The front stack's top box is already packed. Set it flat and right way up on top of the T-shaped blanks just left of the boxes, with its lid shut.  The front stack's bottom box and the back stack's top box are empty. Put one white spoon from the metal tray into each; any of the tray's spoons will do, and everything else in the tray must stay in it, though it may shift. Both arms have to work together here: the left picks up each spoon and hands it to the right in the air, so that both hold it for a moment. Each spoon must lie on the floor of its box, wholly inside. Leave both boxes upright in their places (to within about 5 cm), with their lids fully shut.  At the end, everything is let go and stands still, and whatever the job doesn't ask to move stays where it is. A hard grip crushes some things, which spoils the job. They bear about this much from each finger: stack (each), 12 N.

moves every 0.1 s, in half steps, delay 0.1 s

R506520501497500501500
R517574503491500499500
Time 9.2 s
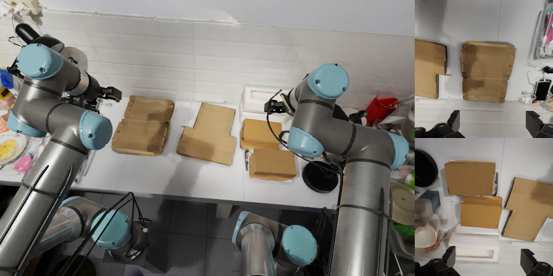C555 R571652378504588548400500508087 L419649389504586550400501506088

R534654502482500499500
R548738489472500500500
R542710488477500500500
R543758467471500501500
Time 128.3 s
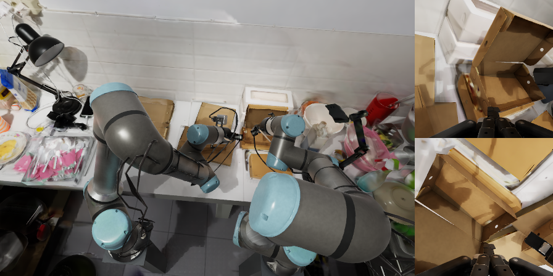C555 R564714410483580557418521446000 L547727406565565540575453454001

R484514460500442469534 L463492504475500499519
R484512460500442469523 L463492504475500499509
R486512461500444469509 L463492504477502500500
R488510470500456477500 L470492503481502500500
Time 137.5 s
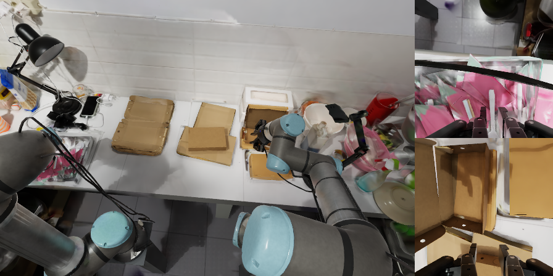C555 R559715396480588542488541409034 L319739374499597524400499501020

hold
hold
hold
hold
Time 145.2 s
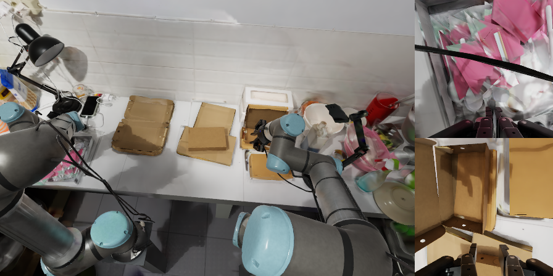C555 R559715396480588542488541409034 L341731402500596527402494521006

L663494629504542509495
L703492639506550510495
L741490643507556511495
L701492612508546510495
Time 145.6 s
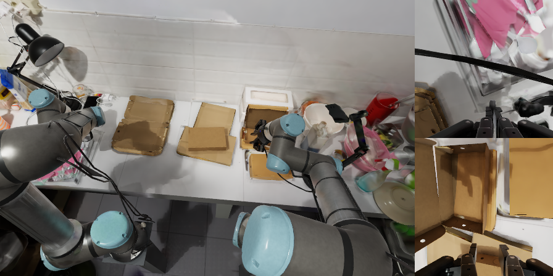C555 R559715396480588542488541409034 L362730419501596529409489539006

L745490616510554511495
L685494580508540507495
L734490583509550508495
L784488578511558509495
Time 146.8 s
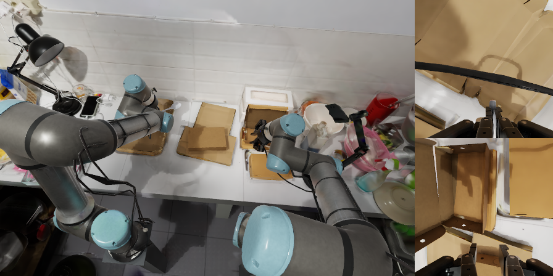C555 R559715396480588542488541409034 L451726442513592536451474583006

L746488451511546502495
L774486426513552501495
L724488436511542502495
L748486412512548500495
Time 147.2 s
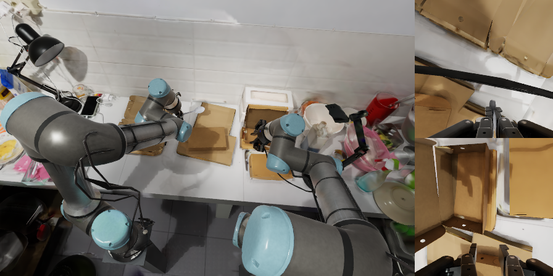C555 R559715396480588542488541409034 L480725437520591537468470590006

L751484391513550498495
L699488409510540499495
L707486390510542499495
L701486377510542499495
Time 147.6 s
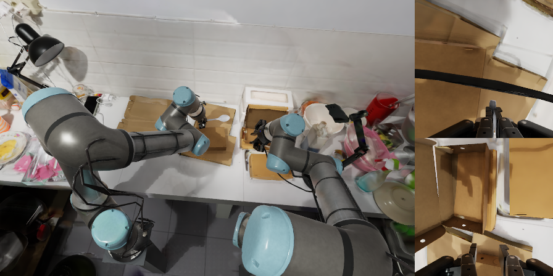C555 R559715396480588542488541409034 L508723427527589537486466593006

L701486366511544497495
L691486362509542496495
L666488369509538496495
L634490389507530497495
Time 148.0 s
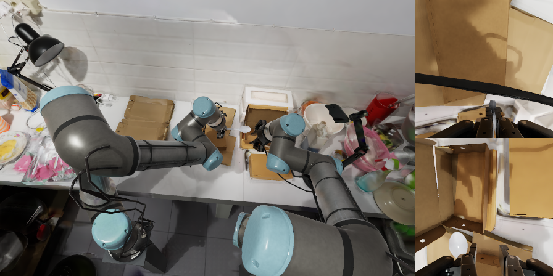C555 R559715396480588542488541409034 L532722412534587535502462592006

L597492416505522499495
L560496445504514498495
L535498469501508498495
L516498484
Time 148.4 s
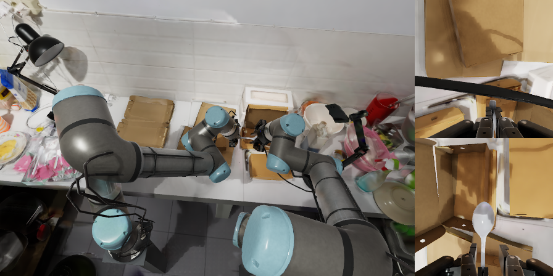C555 R559715396480588542488541409034 L546721400539586533512460591006

L509500493
L505500496
L504500498
hold
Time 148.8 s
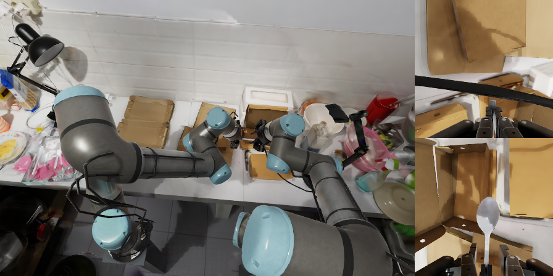C555 R559715396480588542488541409034 L547721399539586533512460591006

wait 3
R499504502
R498510503
R499514506
R497516505
R497516505
R497516505
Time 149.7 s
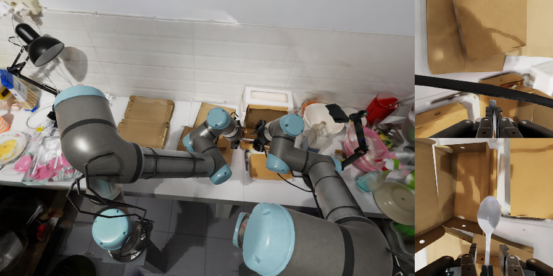C555 R559717396480588543488541410034 L547721399539586533512460591006

R497514505
R497514505
R497514505
R497512505
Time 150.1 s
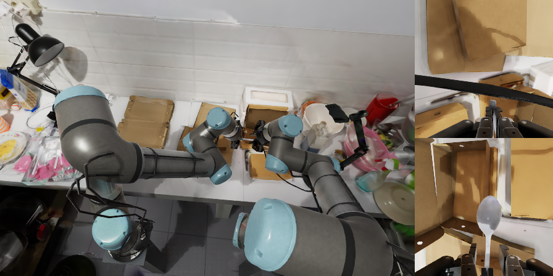C555 R558718397480588543488541410034 L547721399539586533512460591006

R498512503
R498510503
R498510503
R498510503
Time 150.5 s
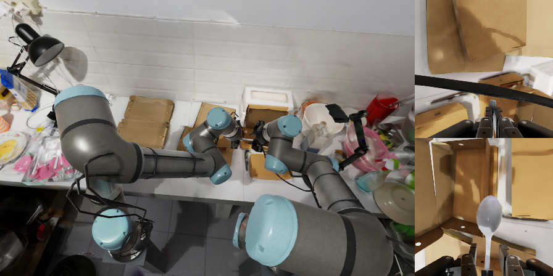C555 R558719398480588543488541410034 L547721399539586533512460591006

R498510503
R498510503
R498508503
R499508502
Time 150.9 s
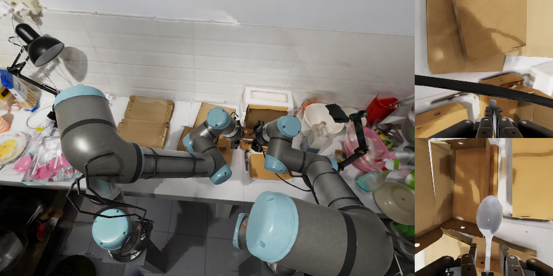C555 R558720398480588543488541410034 L547721399539586533512460591006

R499508502
R499510502
R499508502
R499506502500500500466
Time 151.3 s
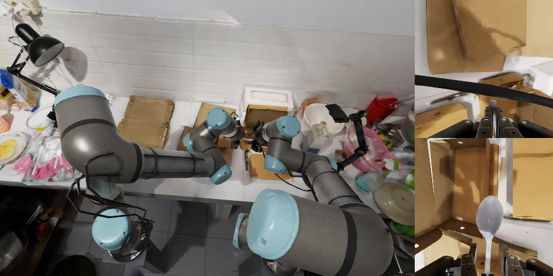C555 R558721398480588543488541410034 L547721399539586533512460591006

R499504502500500500466
R499504502500500500466
R498502499
R498502499500500500477
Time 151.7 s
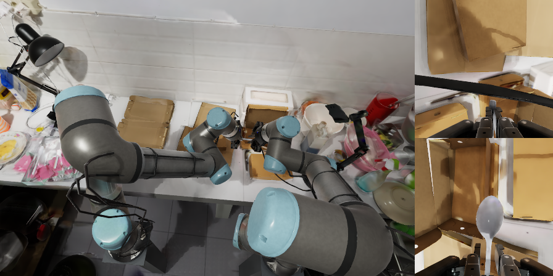C555 R558722399480588543488541410016 L547721399539586533512460591006

R500500500500500500491
R500500500500500500493
R500500500500500500493
R500500500500500500493
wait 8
L500498500500500500514
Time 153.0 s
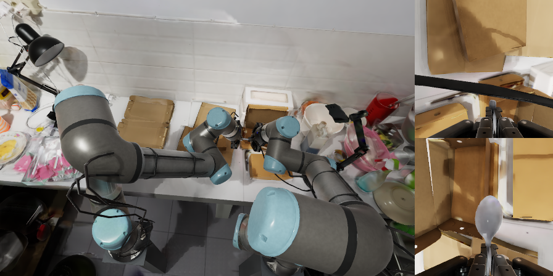C555 R558722399480588543488541410007 L547721399539586533512460591006

L500498500500500500514
L500498500500500500514
L500498500500500500514
L500500500502500501507
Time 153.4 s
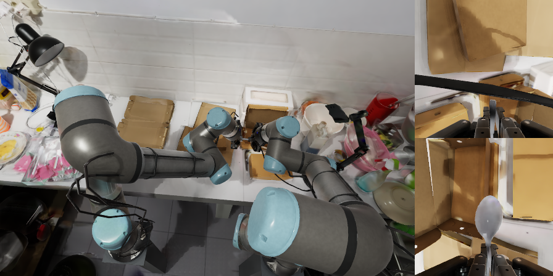C555 R558722399480588543488541410007 L547721399539586533512460591020

hold
hold
hold
hold
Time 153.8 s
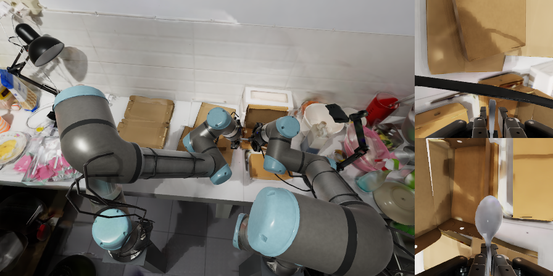C555 R558722399480588543488541410007 L547721399539586533512459591020

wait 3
L492492498
L487484495
R509502505 L482474492
R514504511 L477468491
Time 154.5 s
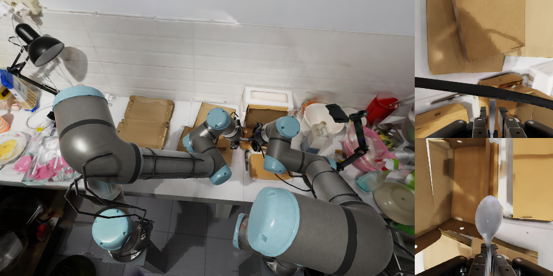C555 R558722399480588543488541410007 L546720399539586533512459590020

R524508519 L478466498500506500500
R530510525 L480466507503510499500
R533510527 L484472519504516498500
R535510528 L490478529505520499500
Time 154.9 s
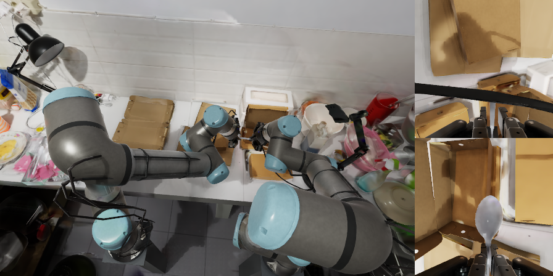C555 R560723400480588542488541409007 L544716398540586533514459590020

R535510528 L495480536508522498500
R535510528 L501482542508524498500
R535510528 L501484545508524498500
R536510529 L503486546508524498500
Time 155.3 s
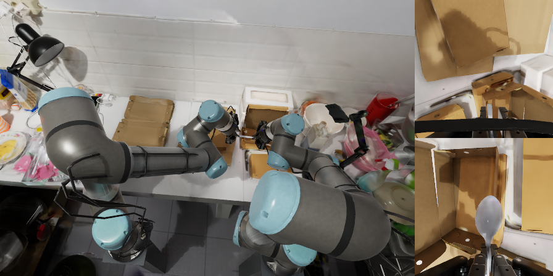C555 R564724403480588542488541409007 L543714402543584532522456587020

R536510529 L503486546508526498500
R536510529 L503486546508526498500
R536510529 L502486548508526498500
R535510528 L502486548508526498500
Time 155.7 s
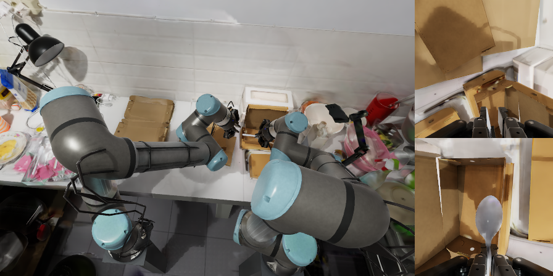C555 R569725407480588542488541409007 L543712408547583530532453582020

R535512528500502500493 L502486548508526498500
R535512528 L502486548508526498500
R534514529 L503486546508526498500
R531516530 L503486546510526499500
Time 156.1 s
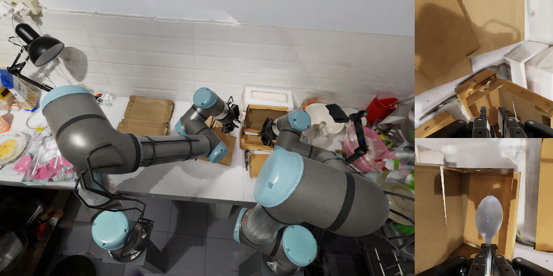C555 R572727410480588542488541409007 L543711413551582527539450577020

R527520530 L501486545510526499500
R522524529 L501488545510526499500
R517528531 L501488545508526498500
R512532530 L503490546508526498500
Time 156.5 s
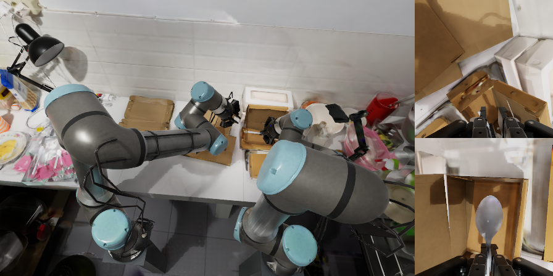C555 R575729413480588542487541410007 L544709419554580525548446570020

R510534529 L503490546508528498500
R507536527 L505492547510530499500
R504536528 L505496547511534497500
R504536528 L506498548513536498500
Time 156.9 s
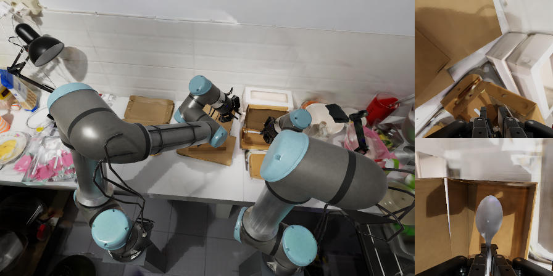C555 R577733416480588543487541410007 L544708423557579522554444562020

R504536528 L507500546513538498494
R505536526 L507502546513540498494
R505532524 L507502546513540498492
R504528521 L507502546514542497490
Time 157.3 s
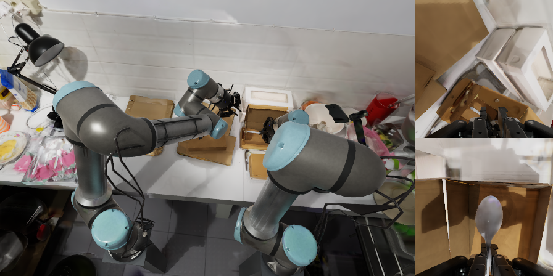C555 R577737420480588543487541410007 L545708429561578516563440550018

R503524518 L509502547514542497495
R503520518 L509502547514542497500
R502514513 L509502547514542497500
R502510508 L507502546513542498500
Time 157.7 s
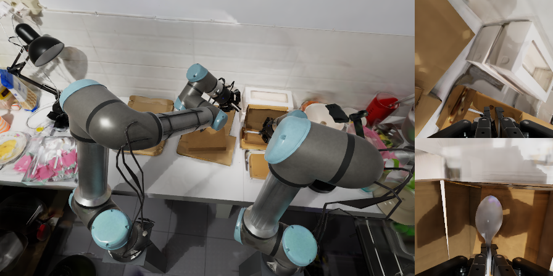C555 R577740422480588543487541410007 L546708434564576510570437535010

R501506505500500500514 L507504546513542498500
R502502504500500500509 L507504546513540498500
R500494496500500500509 L507504546514540497494
R500484488500500500509 L507502546514540497494
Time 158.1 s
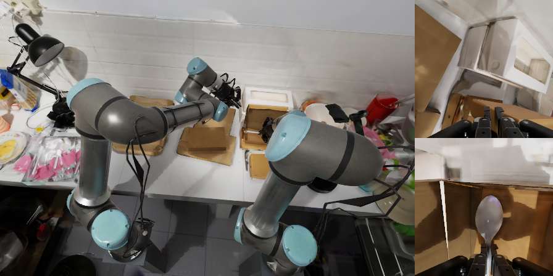C555 R577741422480588543487541410010 L547709439566575503574435519010

R497476482 L508502545514540497492
R496468475 L510502546514540497491
R496466472 L517502538513536498495
R497464470 L526502531511532497500
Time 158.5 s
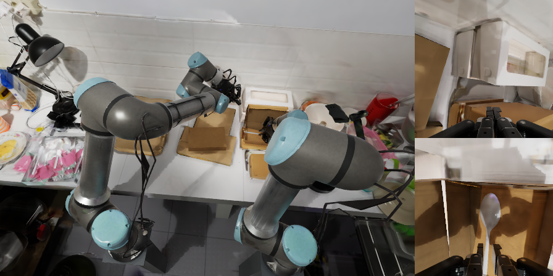C555 R577738421480588542487541410016 L548709444566575496575434502003

R497464470 L532502521508524498500
R497464470 L538502511505518499500
R495464469 L542502504503510499500
R495464469 L544502496502506501500
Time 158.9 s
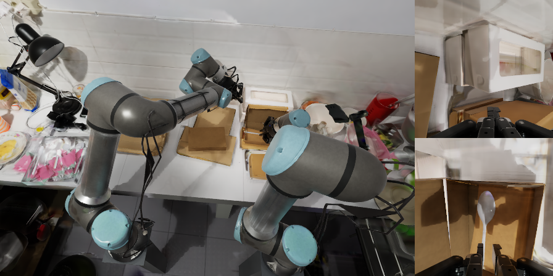C555 R577734417480588542487541410016 L552709447566574492574433491001

R493464468 L546500493
R492466467 L546500493
R490468466 L545500492
R490470466 L545500492
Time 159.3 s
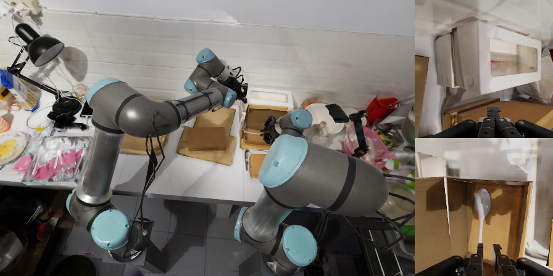C555 R576730414480588542487541410016 L557709447566575491574434489001

R491476472 L535500493
R490478473 L534500494
R491480476 L531502495
R491482476 L528502496
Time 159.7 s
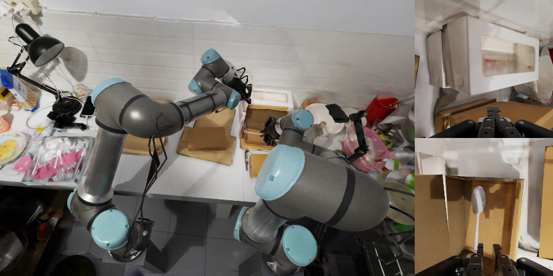C555 R575727410480588543487541410016 L562709446566575491574434489001

R493484477 L528500496
R492484479 L528500496
R493486480 L526500495
R494486483 L525500496
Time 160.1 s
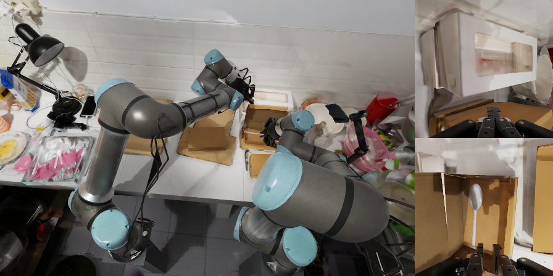C555 R574724407480588543487541410016 L565709445566575491574434489001

R497490486 L523498497
R496494491 L520498498
R499496495 L517496499
R498498496 L515496498
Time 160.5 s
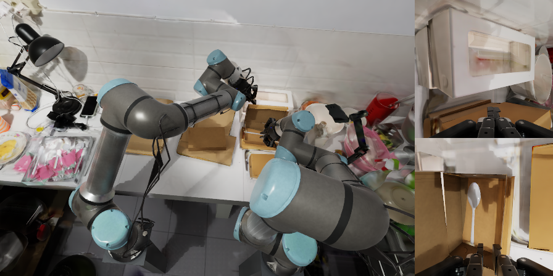C555 R573723406480588543487541410016 L568709444566575491574434489001

L514496497
L513498498
L510498499
L510496499
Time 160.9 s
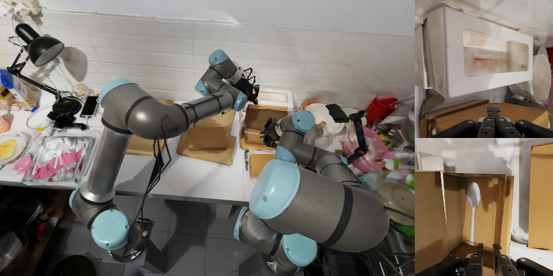C555 R573723406480588543487541410016 L569709444566575491574434489001

L507496500
L507496500
L505494499
L505494499
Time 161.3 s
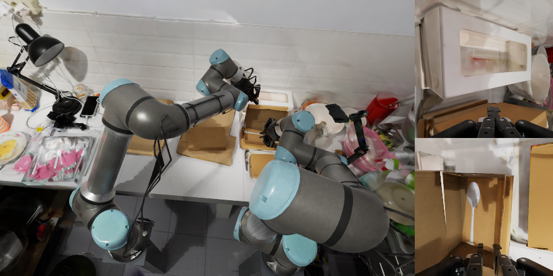C555 R573723406480588543487541410016 L570708444566575491574434489001

L505494499
L504494500
L504492500
L504492500
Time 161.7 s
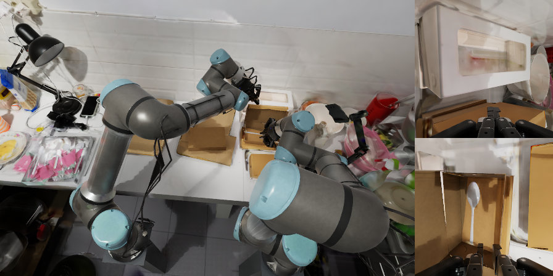C555 R573723406480588542487541410016 L571708444566575491574434489001

L505492499
L505492499
L504492500
L502494501
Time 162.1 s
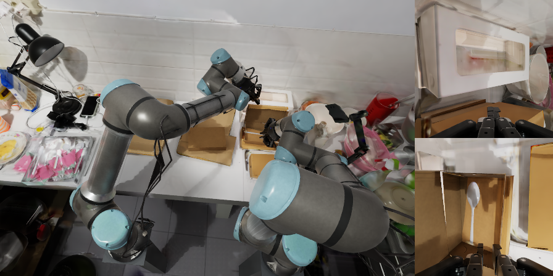C555 R573723406480588542487541410016 L571707443566575491574434489001

L502494501
L502496501
L502496501
hold
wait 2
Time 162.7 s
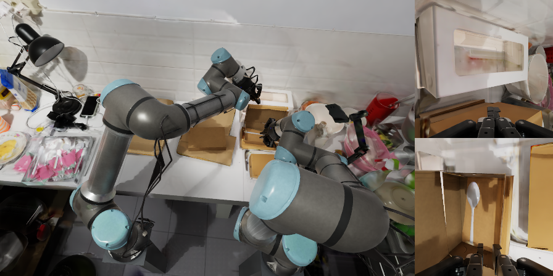C555 R573723406480588542487541410016 L572706443566575491574434489001

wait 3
R501500491 L508502495
R501500482 L517504491
R502500473 L526506488
R502500466 L534508485
R502500462 L536510482
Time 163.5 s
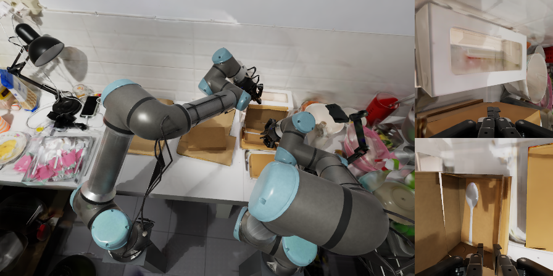C555 R573723404480588543487541410016 L574706442566575491574434490001

R501502459 L538510479
R501502459 L532508473
R499502458 L527506467
R499502458 L520506463498500499500
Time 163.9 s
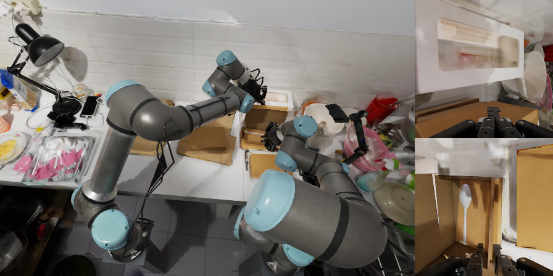C555 R573723400480588543487541410016 L578707440566575491574434489001

R499500458 L516504458
R501500459 L512502456496500500500
R501500459 L509504457
R500502469 L505508456495500501500
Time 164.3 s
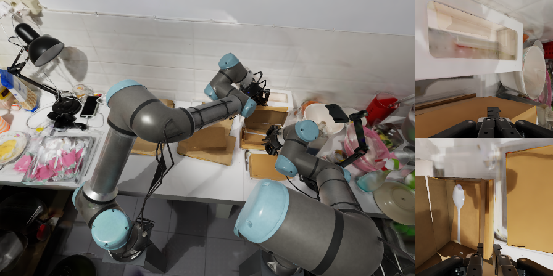C555 R574723394480588543487541410016 L580708435566575490574433490001

R499502478 L501512456495500501500
R498502487 L498514457493500500500
R500502493 L495518457493500500500
R499500495 L495520457491500499500
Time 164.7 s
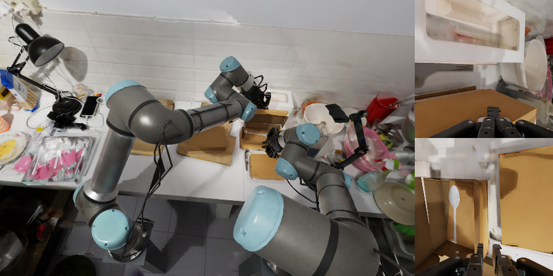C555 R574723392480588543487541410016 L580709430566575488574434492001

L494522459490500501500
L496524460490500501500
L495526462492500502500
L495528462492502502500
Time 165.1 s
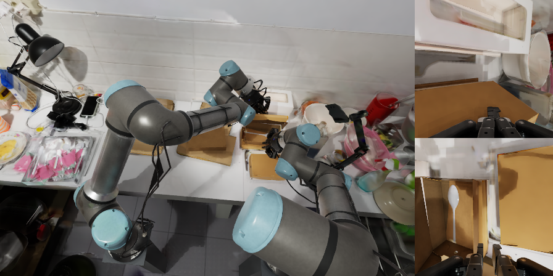C555 R574723392480588543487541410016 L580712425565574485575434495001

L494528464492502502500
L494530464490502501500
L494530464490500501500
L495530465490500501500
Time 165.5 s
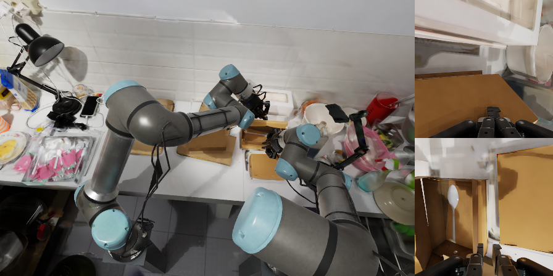C555 R574723392480588542487541410016 L579715421565574483575434496001

L494532466490500501500
L496532467492500502500
L495534469492500502500
L496536467492500502500
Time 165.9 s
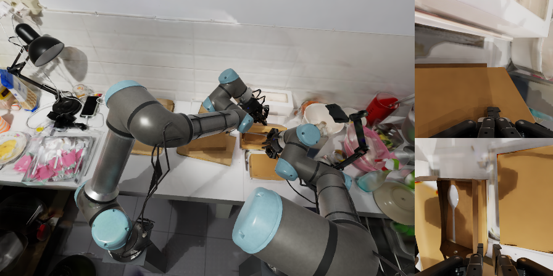C555 R574723392480588542487541410016 L579718417564574480575434499001

L494536466492500502500
L495536465492500502500
L494534464492500502500
L495532462492500502500
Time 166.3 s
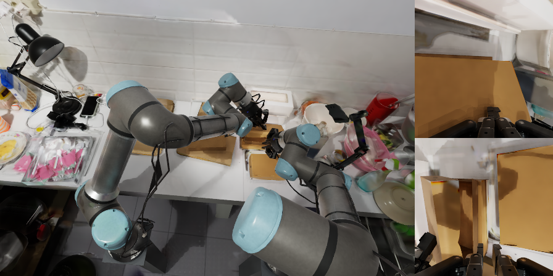C555 R574723392480588542487541410016 L578722413564574477576435501001

L493530461492500502500
L493528461492500502500
L495526462495500501500
L494524466495500501500
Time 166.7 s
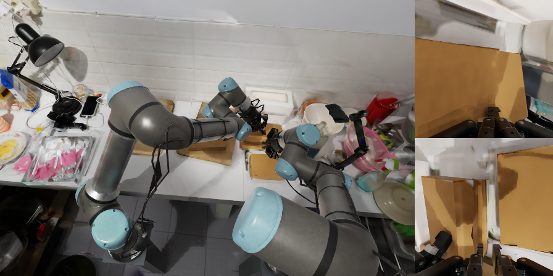C555 R574723392480588543487541410016 L578725409563574475576436503001

L496524472
L496526479
L496526484
L498528487497500501500
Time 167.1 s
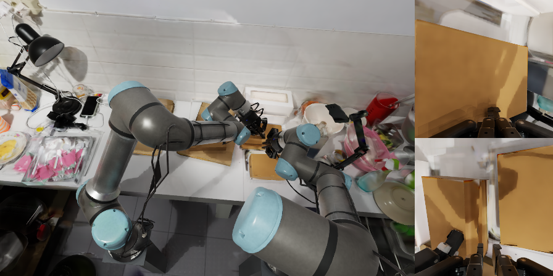C555 R574723392480588543487541410016 L577728406563573474577436504001

L499532490
L498532492
L498532492
L499526495
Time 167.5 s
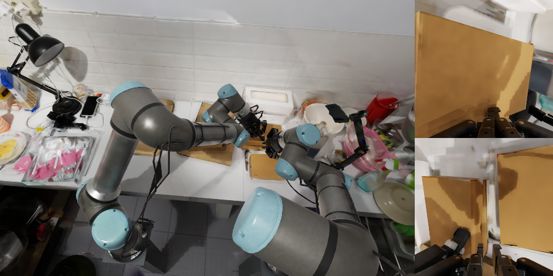C555 R574723392480588543487541410016 L577731405563573474577436505001

L498520496
L495506501
L491496507
L487486511
